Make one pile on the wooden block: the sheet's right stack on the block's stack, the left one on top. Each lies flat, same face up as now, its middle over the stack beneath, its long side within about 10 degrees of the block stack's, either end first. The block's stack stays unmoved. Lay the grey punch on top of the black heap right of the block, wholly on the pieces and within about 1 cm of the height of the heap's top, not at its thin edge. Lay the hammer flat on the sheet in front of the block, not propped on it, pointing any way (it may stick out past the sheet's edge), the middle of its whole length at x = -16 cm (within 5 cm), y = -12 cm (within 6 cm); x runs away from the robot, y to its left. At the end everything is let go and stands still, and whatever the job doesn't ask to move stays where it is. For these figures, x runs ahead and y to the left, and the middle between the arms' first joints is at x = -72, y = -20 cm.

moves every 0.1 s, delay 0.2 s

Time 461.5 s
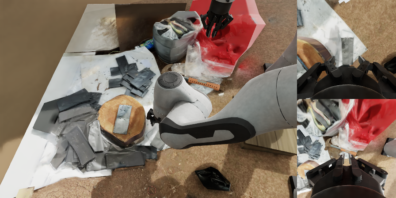C557 R570635422500600501600500502016e684534422 L517689334500600500586500449083e597558282

L497500501
L497500501
hold
hold
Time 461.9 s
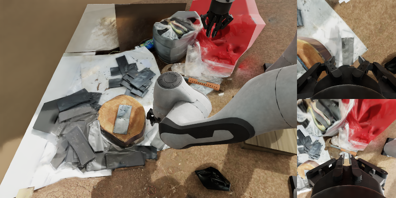C557 R570635422500600501600500502016e684534422 L517689335500600500586500449083e597558282

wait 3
L502506504
L504513509
L505523512
L505528514500499500500
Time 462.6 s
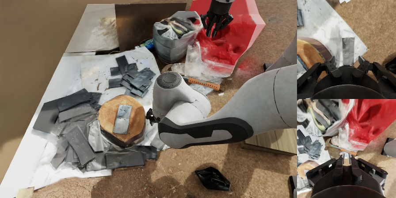C557 R570635422500600501600500501016e684534422 L517690335500600500586500449083e596559282

L503526511
L501524507
L499520504
L497516502
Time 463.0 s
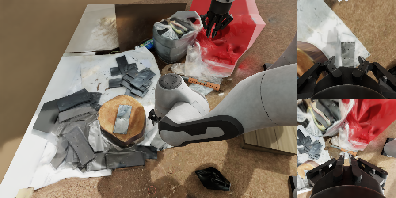C557 R570635422500600501600500501016e684534422 L519697338501600499586499449083e594562285

L497511501
L497509501
L498508501
L499507501
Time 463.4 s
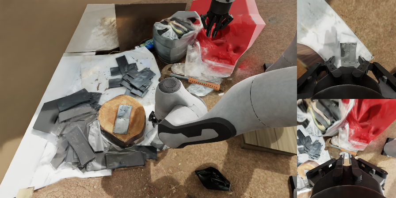C557 R570635422500600501600500501016e684534422 L519702339501600499586498449083e592565286

L499505501
L500503501
hold
L500500500
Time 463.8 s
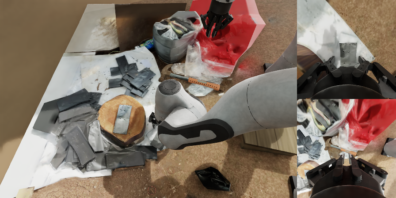C557 R570635422500600501600500501016e684534422 L519704339501600499586498449083e591566286

L500500500501499501494
L501499500501499501494
L501499500501499501489
L504500498500499501494
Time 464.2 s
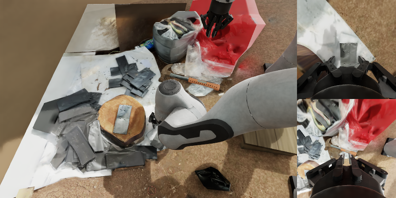C557 R570635422500600501600500501016e684534422 L519704339501600499586499449079e591567286

L504500498500500500489
L505502497500500500494
L505501497500500500488
L506502497500500500493
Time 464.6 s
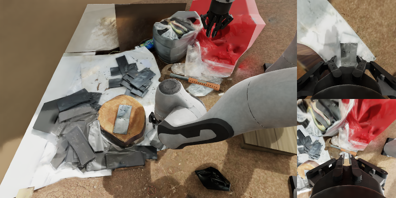C557 R570635422500600501600500501016e684534422 L518703339500600499586500450069e591566286

L506502497500500500489
L508501496500500499494
L507501496500500499482
L508501496500500499486
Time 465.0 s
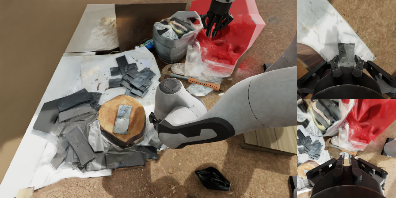C557 R570635422500600501600500501016e684534422 L518703339499600499586500450056e592566286

L508501496500500499486
L508501496500500499486
L508501496
L508501496
L508501496
L508501496
L508501496
L508501496
L506494497
L504487497
L500474499500498499490
L496461500500497499490
L491444502500492499490
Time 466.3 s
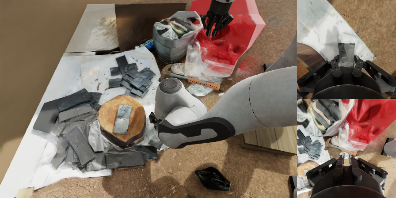C557 R570635422500600501600500501016e684534422 L518702339499600499586500450054e592565286

L487431504501488499490
L476427509501484499490
L467428513501482499490
L461446516501483498490
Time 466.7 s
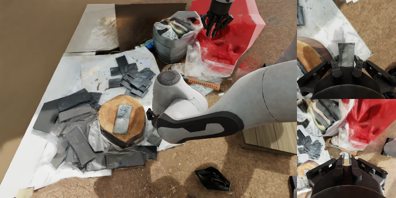C557 R570635422500600501600500501016e684534422 L515691339498600499590501456054e595562286

L457463518502485498490
L456479519502486497490
L453492521502487497490
L450500522502487497490
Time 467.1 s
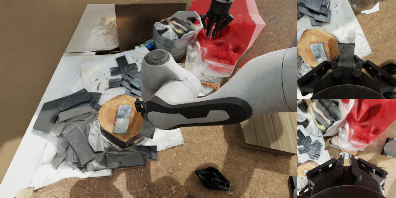C557 R570635422500600501600500501016e684534422 L504675341497600498596502472054e597560286

L449503523502487497490
L450505523502489497490
L453506522502492497490
L458505521503495498490
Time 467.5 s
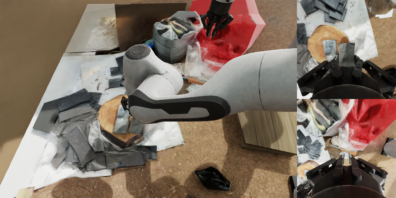C557 R570635422500600501600500501016e684534422 L491675344498600497599502484054e590570290

L468502518503497498490
L476503515503498498490
L482504513503498498490
L485504512503499498490
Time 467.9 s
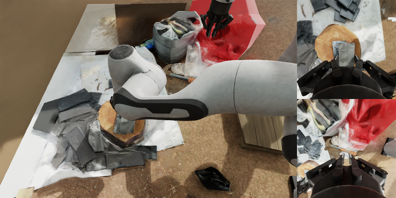C557 R570635422500600501600500501016e684534422 L481678348499600497599501489054e584583294

L487503511503499498490
L489501510503500499490
L492500508503500499490
L494499507503500499490
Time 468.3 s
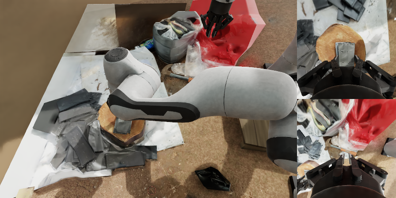C557 R570635422500600501600500501016e684534422 L478682349499600497599501490054e582590296

L496499506503500498490
L496499506503500498490
L496499506503500499490
L496499506503501499490
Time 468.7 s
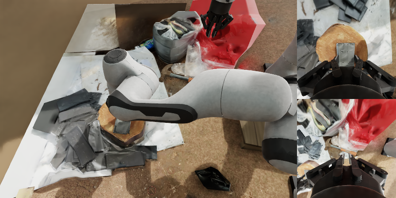C557 R570635422500600501600500501016e684534422 L477684350499600497600501490054e581593297

L497499506
L497499506
L497499506
L497499505
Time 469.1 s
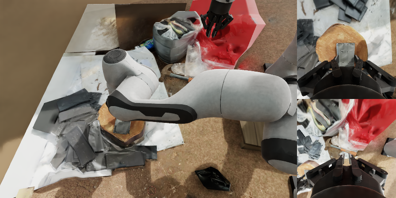C557 R570635422500600501600500501016e684534422 L477684350499600497600501491054e581594297

L497499505
L498499504
L499499503
hold
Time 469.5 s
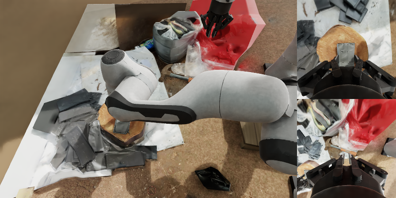C557 R570635422500600501600500501016e684534422 L476684351500600499600500490054e581595297

hold
hold
hold
hold
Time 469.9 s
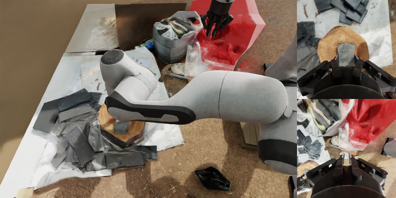C557 R570635422500600501600500501016e684534422 L476684351500600500599500490054e581596297

R493507498500493500500 L501497499
R487514495500486500500 L501496499
R480522492500479499500 L501496499500500500514
R474529490500475499500 L501495499500500500514
R470533489500473498500 L501495499500499500514
R468533489500472498500 L501495499499499500507
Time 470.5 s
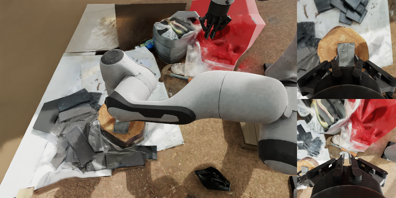C557 R568638421499600501599501514016e681534422 L476684351500600500599500489057e581596297

R466533491500472498511 L501486498
R466533492500471499511 L500478497
R467533493500472499519 L504464493
R469533494501472499511 L510453489
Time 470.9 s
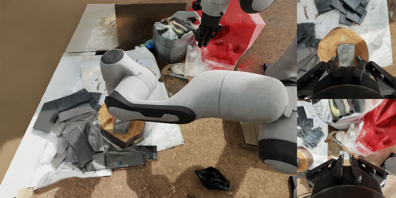C557 R562647418499600500592501539023e671534420 L476683352500600500599500489068e581596298

R474526496501479499510 L512458489
R477524497501481499513 L522460480
R478522497500482499511 L532465472
R479523497500481499508 L540467465499499497500
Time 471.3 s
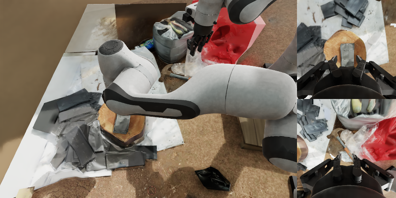C557 R557655416499600500580501560039e661535418 L475674352498600501599502489068e582591297

R482518498500486499500 L535474470
R482520498501485500509 L539477467
R482521497501484500509 L544480466
R482524496501482500509 L550481464
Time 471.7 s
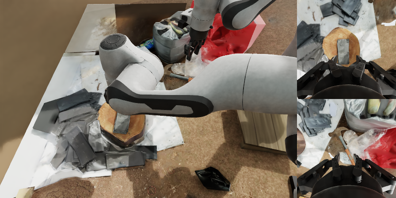C557 R554660415500600500570501571049e656536417 L480666346500600500600500490068e586579293

R484521496501486499500 L545484469
R484522497501485499500 L548483467
R484524497500484499500 L550483466
R483526497500482500500 L553482463
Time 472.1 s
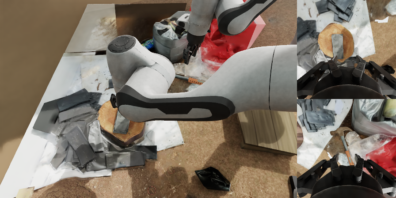C557 R552665415500600500560500580058e651538416 L487662339501600500600499491068e592567288

R485522498500485500500 L546485468
R486523499501486500500 L548484467
R486525501501487500500 L550484466
R486527501501486500500 L553484464
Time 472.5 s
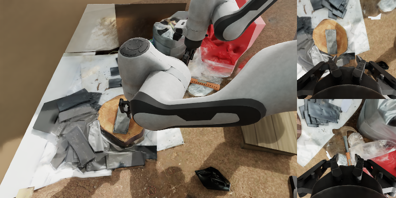C557 R550671414499600500548501588058e646540415 L496658332501600500600499491068e599557284

R487523501500489499500 L546486469
R487522501500492499500 L547486467
R487520501500495499500 L549486466
R487520501500496500500 L552485463
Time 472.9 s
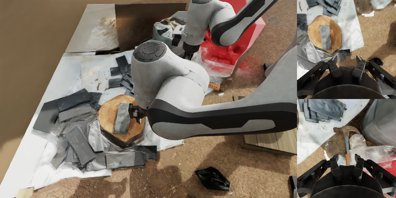C557 R549676414500600500539500592058e642542414 L505654325502600500600498491068e608549280

R488517501500497500500 L545488469
R489513501 L547487467
R490509500 L548488466
R490507500 L552487463
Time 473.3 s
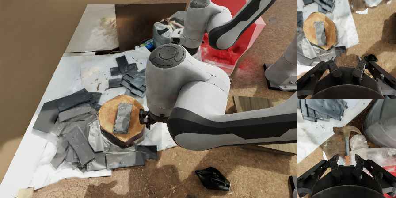C557 R548680414500600500537500593058e639543414 L514650318502600501600498490068e617543277

R491506500 L545490468
R492506500 L546490466
R494505500 L547490465
R497503500 L551489461
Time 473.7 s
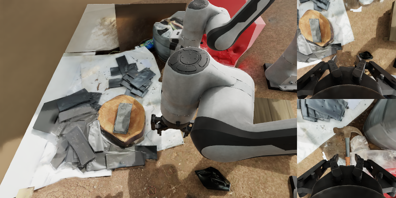C557 R547681414500600500536500593058e637544414 L522646311502600501599498490068e627538275

L544492466
L546491465
R501498500 L548491464
R501498500 L552491462
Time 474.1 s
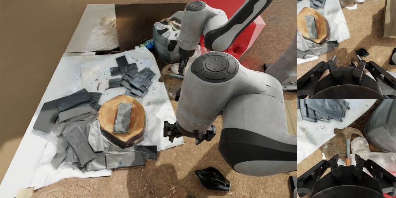C557 R546683414500600500535500594058e636545414 L531642304501600501599499490068e638535273

R502498500 L546493467
R502498500 L547494468
R502498500 L545495470
R502498500 L543497472
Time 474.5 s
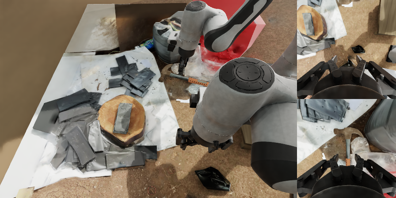C557 R545683414500600500535500594058e636545414 L538638296500600501599500490068e648534271

R502498500 L540498474
R502498500 L535500478
R502498500 L532501480
R502498500 L530502482
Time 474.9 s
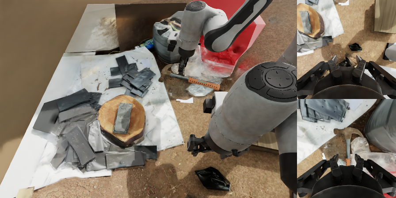C557 R545683414500600500535500594058e636545414 L545635291500600501599501490068e657533270

R502498500 L529503482
R502499500 L528504483
R502500500 L527504483
R503500500 L527504483
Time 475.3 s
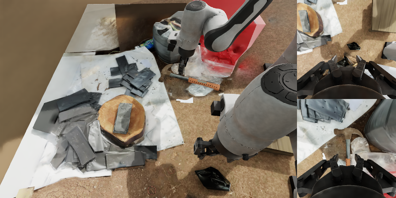C557 R545682414500600500535500594058e636545414 L548634289499600501599501490068e661534269

R503500500 L526505484
L524506486
L522507488
L520507490
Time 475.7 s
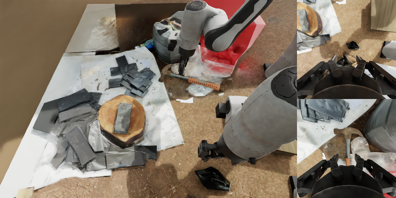C557 R546682414500600500535500594058e636545414 L550633287499600501599501490068e664534269

L519507490
L517507491
L513505494
L508503497
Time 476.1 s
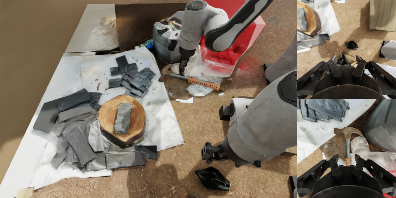C557 R546682414500600500535500594058e636545414 L553633285500600501599500490068e666534268

L503501499
hold
L497500501
L497501501
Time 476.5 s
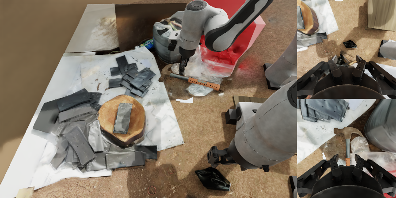C557 R546682414500600500535500594058e636545414 L556634284500600500600500490068e669535268

L497501501
L497500500
L497500500
L497500500
L497500500
L497500500
L497500501
L497500501
L497500500
L498500500
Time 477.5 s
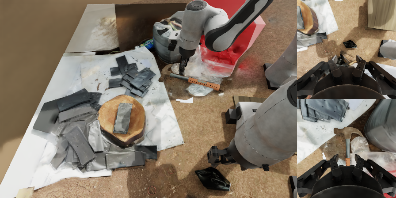C557 R546682414500600500535500594058e636545414 L556634284500600500600500490068e669535269

hold
hold
hold
hold
